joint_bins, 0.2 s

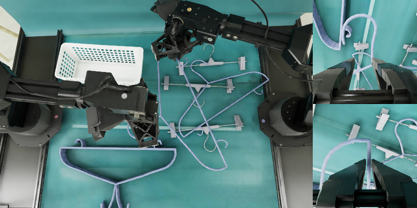R joints -23 21 -14 0 85 45, 182 -54 176, -1 -2 -100, 36 -93 2, 2. L joints -6 14 -14 0 91 163, -43 41 234, 1 1 -100, 98 19 1, 23. Camera -144 5 799, 26 1 -97, 0 -100 -1

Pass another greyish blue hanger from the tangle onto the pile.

130 131 123 128 129 126 0 128 128 128 128 128 128 109
